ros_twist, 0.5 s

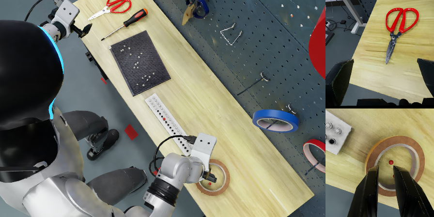R 277 -202 58, 36 -8 -93, 57 -77 28, 17. L 201 406 78, 72 46 -52, 35 -89 -31, 82. Camera 144 -193 873, 15 23 -96, 85 -53 0

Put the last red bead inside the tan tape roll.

right_twist: {linear: {x: -0.025, y: 0.268, z: -0.002}, angular: {x: 0.40, y: 0.15, z: 0.33}}
right_gripper: {position: 0.017}
left_twist: {linear: {x: 0.000, y: 0.000, z: 0.000}, angular: {x: 0.00, y: 0.00, z: 0.00}}
left_gripper: {position: 0.082}
